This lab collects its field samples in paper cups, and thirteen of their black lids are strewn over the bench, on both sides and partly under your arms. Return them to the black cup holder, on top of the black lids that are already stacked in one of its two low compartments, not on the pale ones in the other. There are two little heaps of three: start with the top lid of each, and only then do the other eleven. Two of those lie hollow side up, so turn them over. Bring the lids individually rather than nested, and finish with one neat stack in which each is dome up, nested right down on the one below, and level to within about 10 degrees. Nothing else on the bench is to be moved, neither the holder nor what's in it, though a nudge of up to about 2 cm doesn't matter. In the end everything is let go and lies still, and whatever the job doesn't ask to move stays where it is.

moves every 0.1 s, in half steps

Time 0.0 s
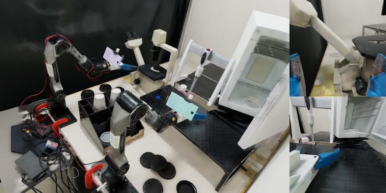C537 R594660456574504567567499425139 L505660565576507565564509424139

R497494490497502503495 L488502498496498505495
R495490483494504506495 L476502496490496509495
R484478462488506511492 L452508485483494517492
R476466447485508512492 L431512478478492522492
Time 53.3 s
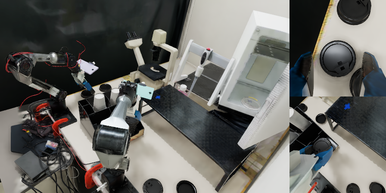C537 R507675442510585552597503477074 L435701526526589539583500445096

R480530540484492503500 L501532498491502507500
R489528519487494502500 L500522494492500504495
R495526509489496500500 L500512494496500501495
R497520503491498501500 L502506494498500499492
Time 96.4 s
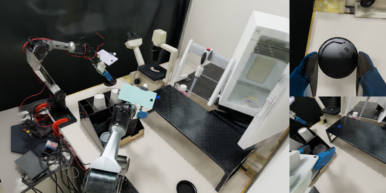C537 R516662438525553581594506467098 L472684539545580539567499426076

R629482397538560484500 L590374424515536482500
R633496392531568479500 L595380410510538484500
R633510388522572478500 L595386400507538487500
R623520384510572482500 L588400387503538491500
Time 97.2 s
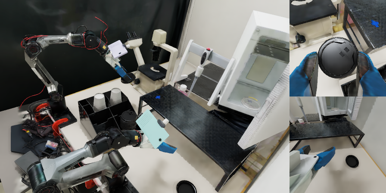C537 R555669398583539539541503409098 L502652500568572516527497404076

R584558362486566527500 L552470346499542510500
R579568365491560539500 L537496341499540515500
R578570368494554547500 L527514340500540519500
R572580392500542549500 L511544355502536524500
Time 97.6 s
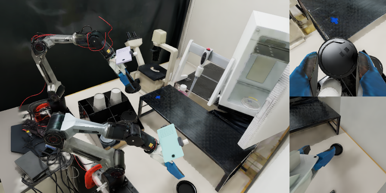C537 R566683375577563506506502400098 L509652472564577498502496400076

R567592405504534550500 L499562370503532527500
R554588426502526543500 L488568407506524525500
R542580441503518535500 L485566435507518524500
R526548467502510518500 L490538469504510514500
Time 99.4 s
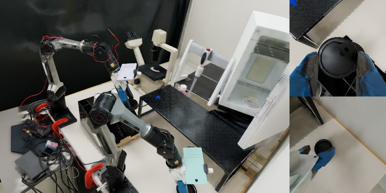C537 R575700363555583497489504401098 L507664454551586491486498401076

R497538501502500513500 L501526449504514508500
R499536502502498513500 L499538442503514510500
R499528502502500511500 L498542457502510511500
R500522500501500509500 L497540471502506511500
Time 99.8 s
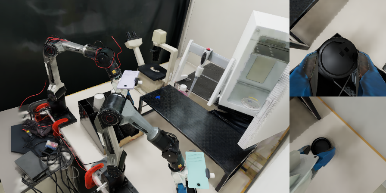C537 R575706363549587498488504401098 L507670446546588489479499402076

R497514501 L498532487503502510500
R495508502 L496526492502502507500
R497504501501500503495 L495522496502500507500
R497502501502500501495 L496520499502500507500
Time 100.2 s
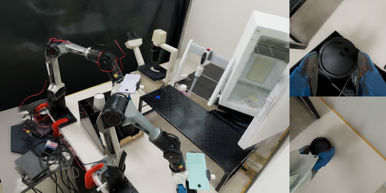C537 R575707363548588498488504401095 L507674445543590490478500402076

R497502501500498500492 L496522499502500507500
R497502503499498502492 L496522499
R497502503500500500492 L496514499
R496502501502500501492 L496510499
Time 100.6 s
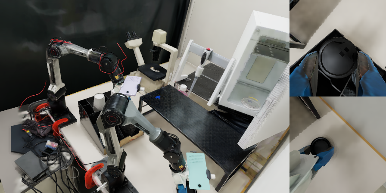C537 R575707363548588498489504401085 L507676445541591490478500402076

R496502501502500501492 L496508499
R495502502500500500492 L496508499
R496502501499500502492 L496508499
R496502501499500502506 L496508499
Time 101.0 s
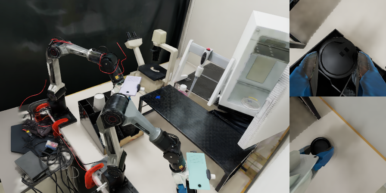C537 R575707363548588498489504401084 L507676445541591490478500402076

R496502499 L496508499
R496502499 L496506499
R496502501 L498504499
hold
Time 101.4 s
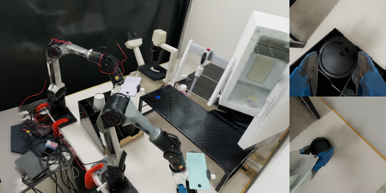C537 R575707363548588498489504401084 L507676445540591491478500403076

hold
hold
L498502499499500502521
L500502500499500502521
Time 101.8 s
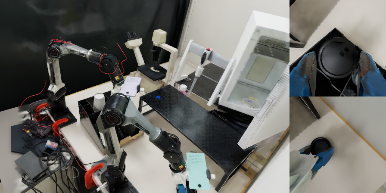C537 R575707363548588498489504401084 L507677445540591491478500403089

L500500500500500500512
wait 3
L500474500498500495500
L500450500496500488500
R497478501501500492500 L497428503479486486500
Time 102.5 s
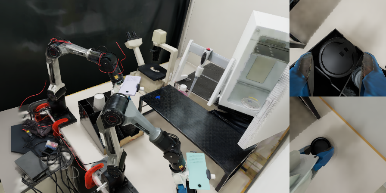C537 R575707363548588498489504401084 L507674445543590490478499402095

R497458501499500485500 L495414509464474487500
R492426523502498471500 L493422514444456495500
R489404543507496462500 L490432516433446504500
R473392577518492455500 L491442514425442510500
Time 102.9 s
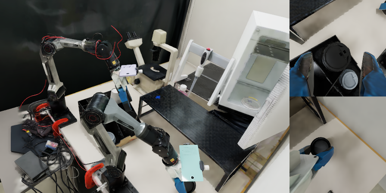C537 R572696367560580500491506401084 L506662448549584476501472404095

R460388602527488452500 L493446513422442511500
R446394623536482453500 L492450512421442513500
R438398633540478453500 L494450511421442513500
R435402638542472453500 L494452511421442513500
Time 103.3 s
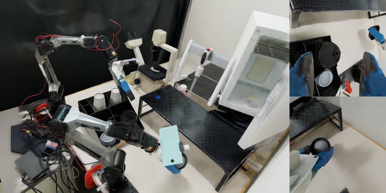C537 R562679386578560520505525403084 L505655452555574461533438429095

R431404641544468454500 L495450513419444512500
R429406641544462458500 L497450516418444511500
R425408641546458465500 L498448518416444509500
R423406640545454482500 L497448520416444509500
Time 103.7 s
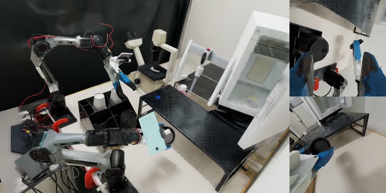C537 R549667410579535549533543416084 L504650456565559452555420475095

R421406642544448494500 L498448525415446506500
R416404642543442511500 L498446531414446504500
R415398640542438519500 L496444535415446500500
R414398637539434533500 L496440543419446495500
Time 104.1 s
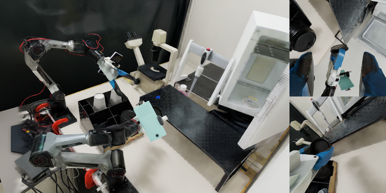C537 R533656433554528579552563442084 L503644462579539453556423529095

R412400635537432539500 L496438554420446491500
R409396633535430540500 L496438566439452487500
R402396633531428538500 L495442575456458487500
R409400621527436533500 L497456552476474489500
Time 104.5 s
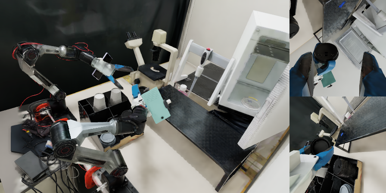C537 R517643454511522597551583475084 L502637473591523467540434564095

R412402611523440525500 L500470525486486493500
R429416587518454515500 L500482506491496495500
R444426569515464505500 L499486502493498495500
R470452543510482501500 L500486500495498496500
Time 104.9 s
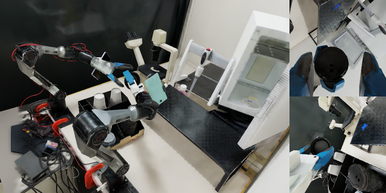C537 R504633467482516597546588494084 L502636475593520469536436567095

R492464523508492501500 L501486498
R504476512506500500500 L501488498
R509480510506502500500 L500494500
R512480508506502500500
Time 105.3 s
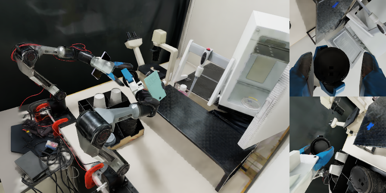C537 R502632468479515597547588496084 L502635475593519470535436568095

R512480508506502500500
R510482508
R505488504
R504494501
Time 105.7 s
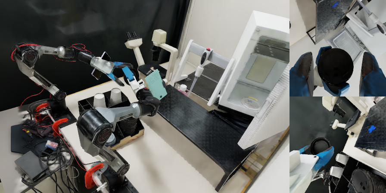C537 R503630469480513597547588498084 L502634475593519470535436568095

hold
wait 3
L507492486500508500500
L512486472501514498500
L518482468501516498500
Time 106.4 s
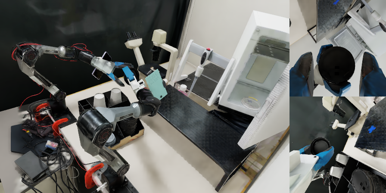C537 R503629469480512597546589498084 L503634472592518466537436567095

L519484469503516499500
L519486475503514499500
L517488481503512499500
L512492489502508501495
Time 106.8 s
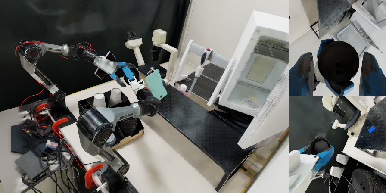C537 R503629469480512597546589498084 L505632468590518460541436564095

L508496494502504501495
L505498498502502501492
L503502497502502501492
L504502499502502501492
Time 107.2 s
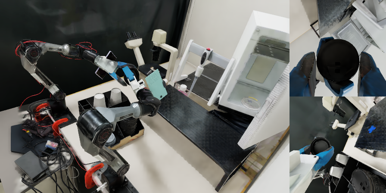C537 R503629469480512597546589498084 L505631468590518459542436564085

L504502501502502501492
L502504501502502501492
L502504501502500501495
L500502500502500501495
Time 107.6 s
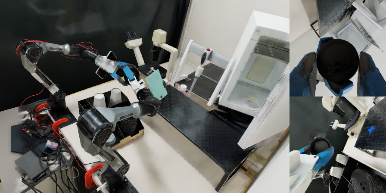C537 R504629469480512597546589498084 L506631468589518459542436564083

L500502500502500501506
hold
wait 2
R498500499500500500520
R498500499500500500520
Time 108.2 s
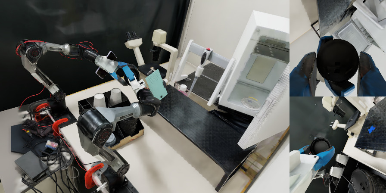C537 R504629469480512597546589498097 L506631468589518458543436563083

R498500499500500500512
L502498505
L502498505
L501498503
L501500503
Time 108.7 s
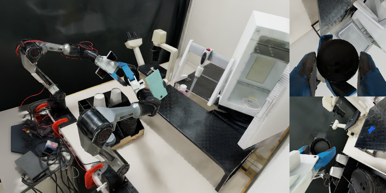C537 R504629469480512597546589498103 L506631468589519458543435563083

R512494485503508497500 L501498503
R523486472506516494500 L501498503
R550482450508530488500
R573482437507542486500
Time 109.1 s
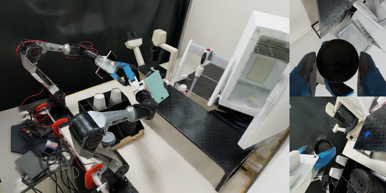C537 R508626464490509599551586497103 L506631468589519459543435563083

R609486430501552492495 L502512488506506502500
R633496430494556500495 L502526475515510505500
R647508437487552512495 L504538465536518506500
R647512444484546520500 L502546463553524506500
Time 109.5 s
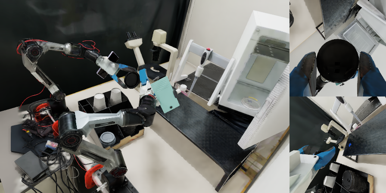C537 R529624453521511597549585480097 L506634464586525455548430553083

R623506456487534519500 L502550465571528502500
R603508466490526516500 L502552469583532499500
R564510480494516511500 L501552473589534495500
R533510490497508508500 L502552477589534493500
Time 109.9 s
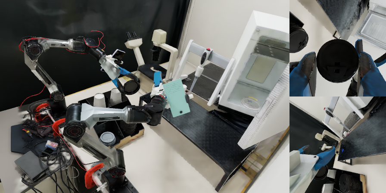C537 R543624448532517593541586471097 L506641457577544454553415508083

R517508495498504506500 L503550480591536489500
R512506496 L505546485589536487500
R511504498 L507544487588540484500
R511506498 L507544487587540482500
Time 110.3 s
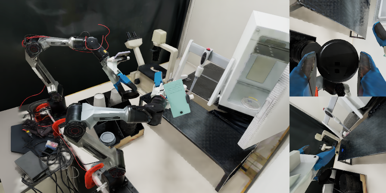C537 R544624448532517593540587470097 L506648452571559461542421456083

R510506497 L508544488588542480500
R508504496 L510540491586544477500
R507502498 L512540491585546475500
L513540492584548472500
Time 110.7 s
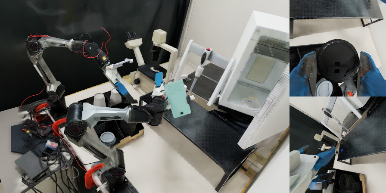C537 R545625448533518593538587469097 L506655448569567472517447417083

L513542492581548473500
L511548493578548477500
L508548494565542483500
L510546497556536486500
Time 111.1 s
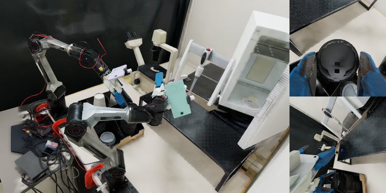C537 R545625448533518593538587469097 L507663445569569479489482402083

L509542499541526491500
L508540501532520494500
L508524503520512497500
L507512505512508496500
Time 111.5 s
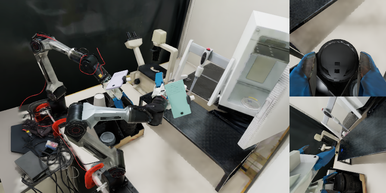C537 R545625448533518593538587469097 L507669444568571483480496402083

L507502505508504496500
L507500505506504496500
L507500505506504496500
L505498504506502496500
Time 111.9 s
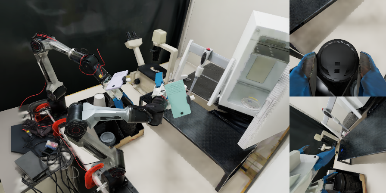C537 R545625448533518593538587469097 L507669444568571483478497402083

L505500504
hold
hold
hold
